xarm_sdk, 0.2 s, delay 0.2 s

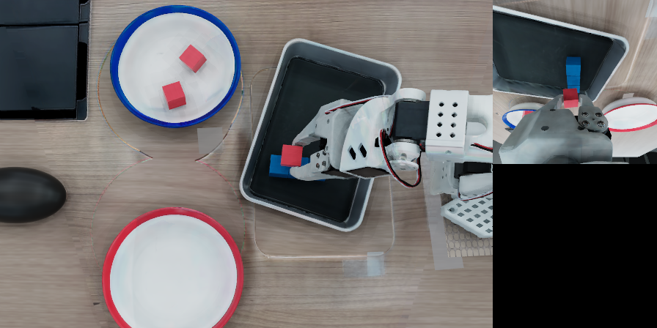R 182 -14 59, 48 -4 -88, 7 100 -1, 19. Camera 234 124 666, 0 -21 -98, -100 -2 0
arm.set_servo_cartesian([182.3, -14.0, 58.5, -179.3, 28.6, 176.1])
arm.set_gripper_position(144)

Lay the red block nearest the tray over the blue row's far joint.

arm.set_servo_cartesian([183.0, -11.2, 51.0, -178.8, 30.5, 177.3])
arm.set_gripper_position(53)
